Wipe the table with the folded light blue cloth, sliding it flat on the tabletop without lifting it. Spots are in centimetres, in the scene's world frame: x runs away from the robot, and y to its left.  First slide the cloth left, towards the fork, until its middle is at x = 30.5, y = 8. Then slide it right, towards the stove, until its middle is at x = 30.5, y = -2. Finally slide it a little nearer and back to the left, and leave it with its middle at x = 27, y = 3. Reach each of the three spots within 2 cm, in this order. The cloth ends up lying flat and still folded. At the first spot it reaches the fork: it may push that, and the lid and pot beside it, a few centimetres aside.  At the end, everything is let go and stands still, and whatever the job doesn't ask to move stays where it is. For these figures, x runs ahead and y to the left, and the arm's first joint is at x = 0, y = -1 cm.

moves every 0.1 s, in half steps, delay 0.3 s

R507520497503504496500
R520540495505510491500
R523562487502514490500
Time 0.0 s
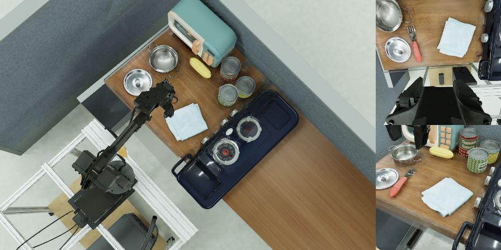C580 R484823320494600497436499577051

R525572482502516490500
R520562482501514493500
R522564481501514493500
R526572481504516489500
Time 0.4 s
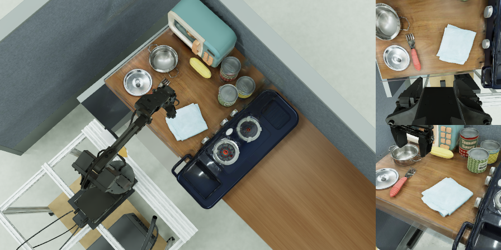C580 R488831320502600504440498580051

R525574477500518491500
R520568477499516494500
R517562481499512494500
R514552482499512494500
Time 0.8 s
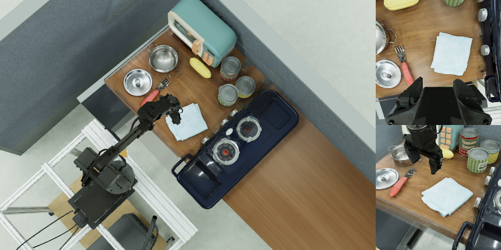C580 R493842319511599509447498585051

R510544484499510498500
R508534483497508499500
R506530484497508499500
R505526487499506498500
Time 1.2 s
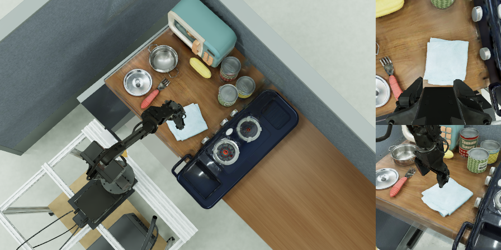C580 R496851318516598511453498588051

R505526487
R505524487497506499500
R505524487499506498500
R503524488500506500500
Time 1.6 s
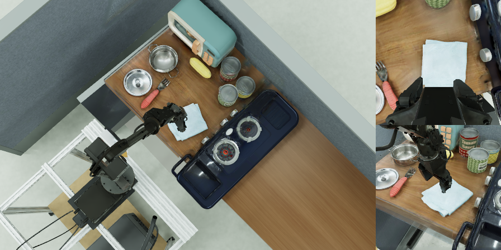C580 R497855317519598511455498589051

R500522487498506501500
R499516487
R499512489
R499510489
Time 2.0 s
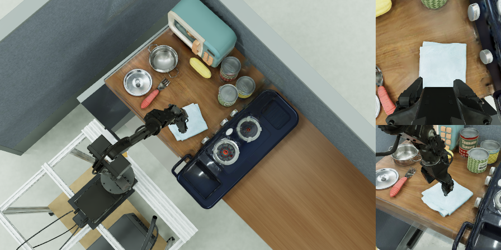C580 R499857317521597512457498590051

R499510489
R499510489
R499510489
R499510489
R499510489
R499506494
R500504496
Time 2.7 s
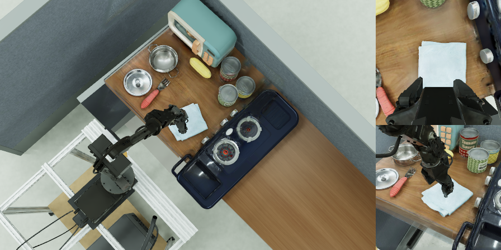C580 R499858316521597511457499590051

R500504496
R498504496
R498504496
R501502497
R499504498
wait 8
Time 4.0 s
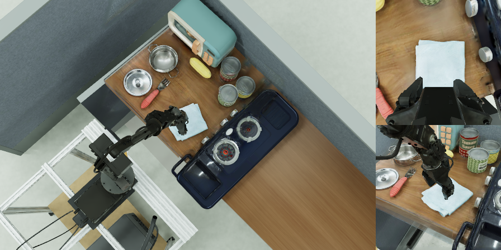C580 R498859315520597510458499591051

R500518500
R498538501
R495538498
R496524497
R497514499
R498512501
R493508508
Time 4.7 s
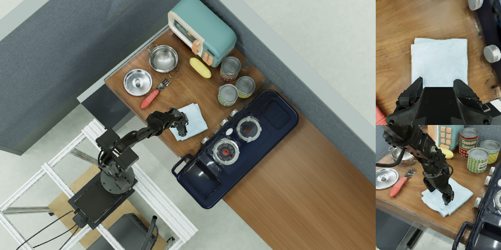C580 R499865315521597510459499591051

R486504518
R475502536
R465502552
R460502565
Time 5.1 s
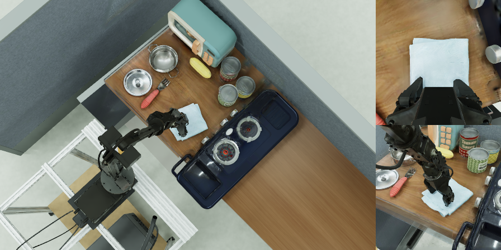C580 R498866316521597510461499592051

R462502564
R470500558
R477500550
R481500544
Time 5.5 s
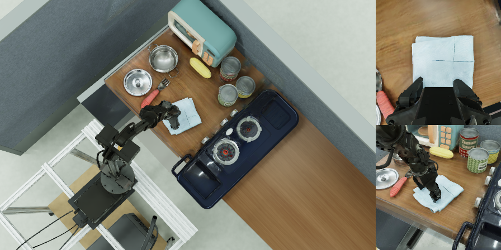C580 R491867324521597510462499592051

R483498539
R488498535
R490500531
R492498526
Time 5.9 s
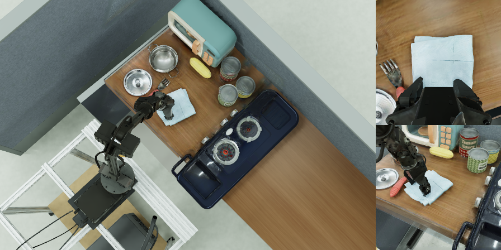C580 R487867330520597510461499592051

R493498528
R491498528
R491498528
R493498528
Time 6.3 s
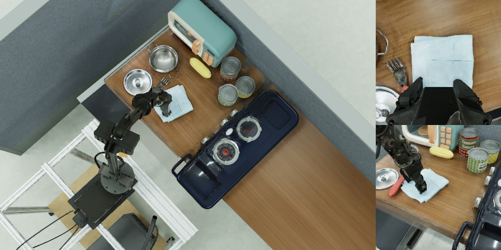C580 R485867332520598509460499592051

R495498522
R498498519
R499498516
R501498515
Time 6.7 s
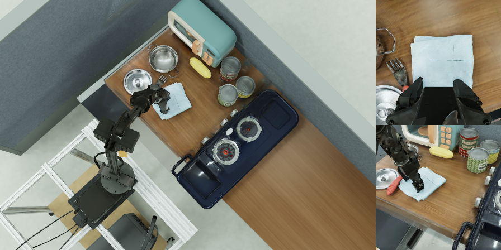C580 R484867334520598509460499592051

R501498515
R499496516
R499496516
R501498515
R501498515
R499498516
R501496515
R501496515
R499498516
R498498523
R498498528
R498496529
R498498528
R503498516
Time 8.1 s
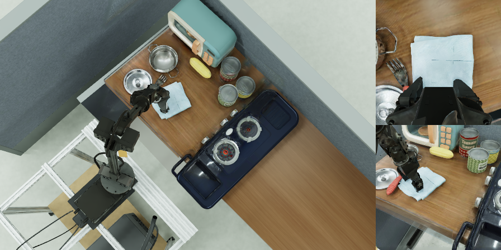C580 R484867335520598509460499592051

R511496506
R524498489
R535498475
R548496462
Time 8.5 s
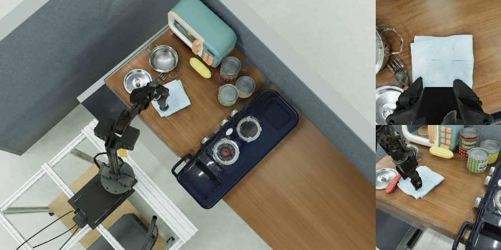C580 R483867336520598509460500592051

R551496448
R531498463
R531498463
R541498454
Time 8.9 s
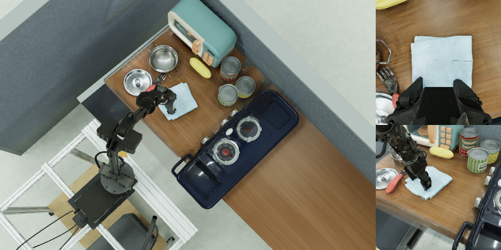C580 R492867330520597510457500590051

R531500463
R527500468
R530498464
R527498468
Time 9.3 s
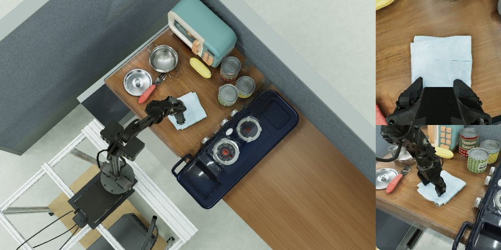C580 R499867323521597509459500591051

R518500476
R498500490
R482500500
R458498509
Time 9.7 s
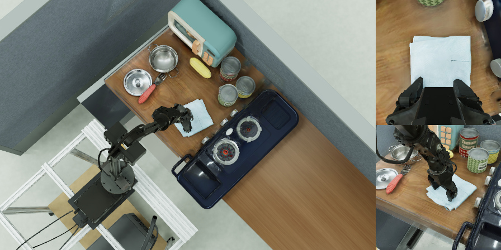C580 R503867318521597509458500591051

R444498513
R455498512
R464498513
R467498509
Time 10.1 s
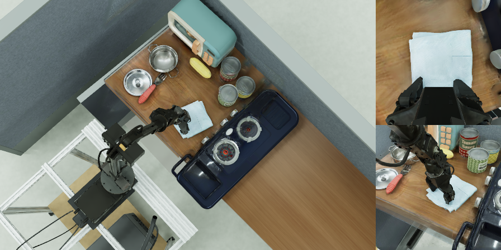C580 R497867318520598509462500592051

R467498509
R473498508
R477498507
R485498505
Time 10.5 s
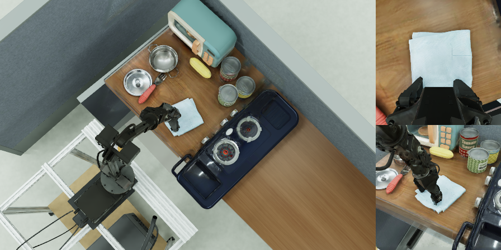C580 R491867320520598509461500592051

R484500503
R484498503
R482498504
R482498504
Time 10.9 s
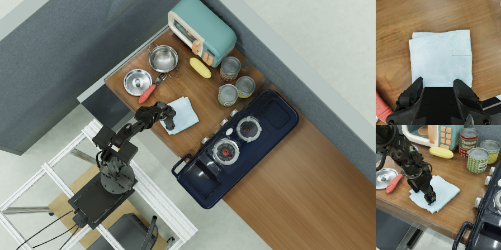C580 R488867321520598509461500592051

R488498503
R494498501
hold
hold
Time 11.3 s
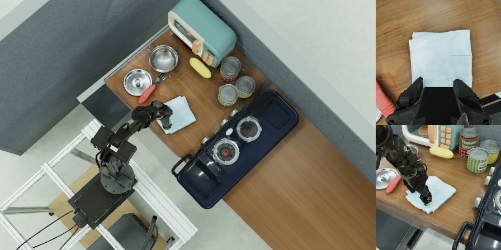C580 R486867321520598509460499592051

hold
hold
hold
hold
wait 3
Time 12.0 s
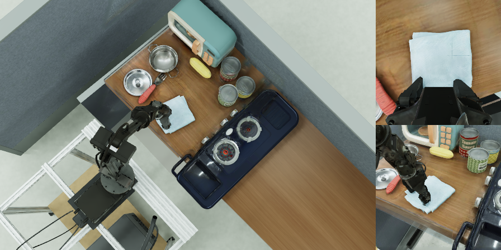C580 R485867321520598509460499591051

hold
R501484502
R500468500
R499434498
R498408501
R497400504505500497500
R495402504507500497500
R503434516511500495500
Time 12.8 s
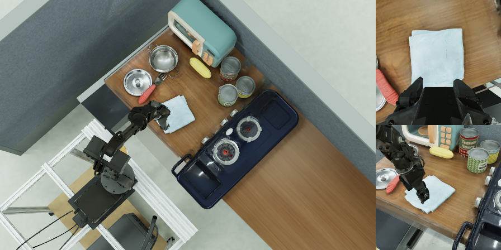C580 R483857317518598505460503591051

R508464523511500495500
R509482520507500497500
R509484520505500497500
R509484520505500497500
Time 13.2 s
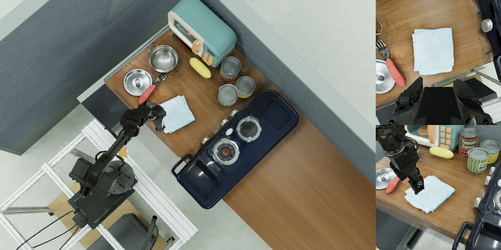C580 R481847316519598506460502592051

R508484518505500497500
R510482517507500497500
R510484517505500497500
R510484517505500497500
R510484517505500497500
R510484517505500497500
R510484517505500497500
R510484517505500497500
R510484517505500497500
R510484517505500497500
R510484517505500497500
R510484517505500497500
R505490511
R503494507
R503494505
R503494505
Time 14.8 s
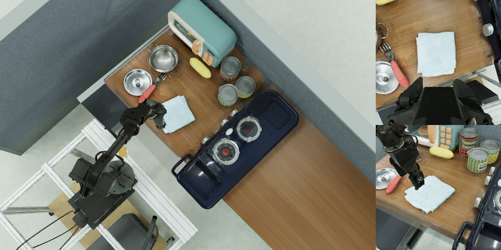C580 R482846317520598508459501591051

R503494505
R503494507
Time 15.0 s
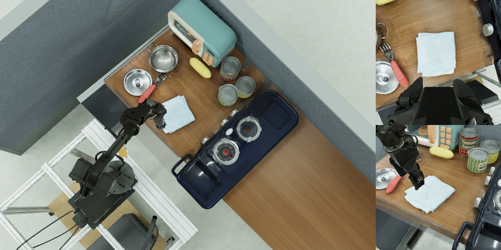C580 R482846317520598508459501591051

done
